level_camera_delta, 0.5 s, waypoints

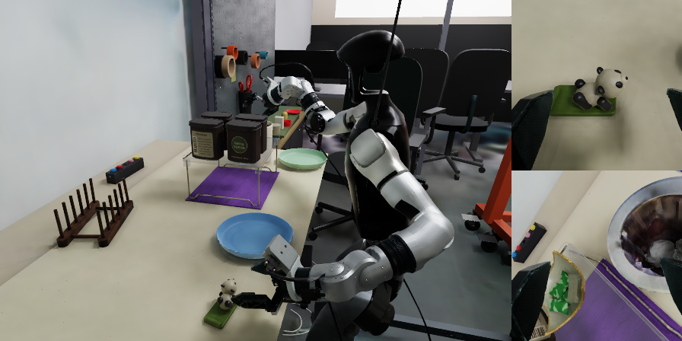R -6 283 1257, -66 58 47, 75 51 42, 85. L -18 446 529, -85 35 40, 42 -1 91, 85. Camera 506, 0 38 92, 100 0 0

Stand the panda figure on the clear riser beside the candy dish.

R494494488502500502501 L500500500500500500501
